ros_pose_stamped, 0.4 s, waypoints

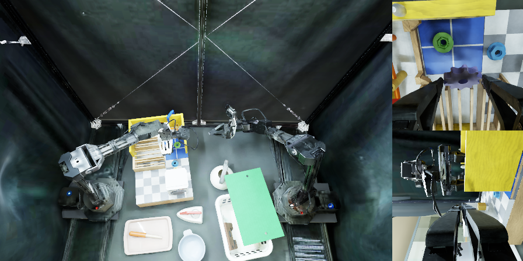R 278 -55 219, -17 99 1, 2 2 -100, 0. L 228 149 163, 2 -12 -99, -99 -16 0, 52. Camera -218 11 1244, 44 0 -90, 2 -100 0
right_pose: {position: {x: 0.2784, y: -0.0552, z: 0.2187}, orientation: {x: -0.700, y: -0.068, z: 0.050, w: 0.709}}
right_gripper: {position: 0.0000}
left_pose: {position: {x: 0.2280, y: 0.1490, z: 0.1627}, orientation: {x: 0.759, y: -0.648, z: 0.046, w: 0.040}}
left_gripper: {position: 0.0522}

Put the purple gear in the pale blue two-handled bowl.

right_pose: {position: {x: 0.2784, y: -0.0552, z: 0.2188}, orientation: {x: -0.700, y: -0.068, z: 0.050, w: 0.709}}
left_pose: {position: {x: 0.2149, y: 0.1451, z: 0.2313}, orientation: {x: 0.758, y: -0.649, z: 0.046, w: 0.041}}
left_gripper: {position: 0.0121}
